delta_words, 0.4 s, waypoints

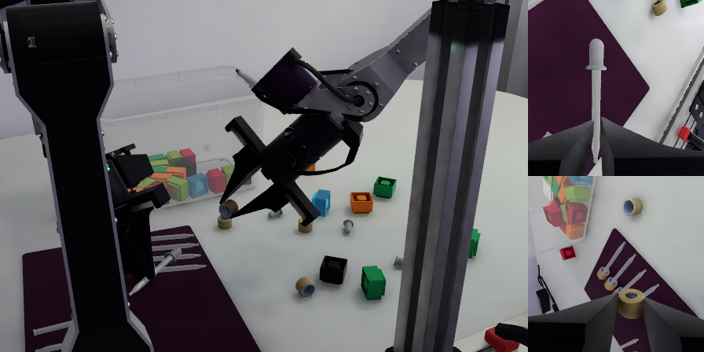R -42 424 740, -66 74 16, 63 65 -43, 20. L -141 436 605, 44 87 -22, 79 -49 -37, 5. Camera 518, 0 46 89, 100 0 0

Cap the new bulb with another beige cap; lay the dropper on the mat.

R left 39 down 12 near 50 tipaway 6 ccw 4 tipleft 4 close 20 L right 0 tipaway 0 close 5
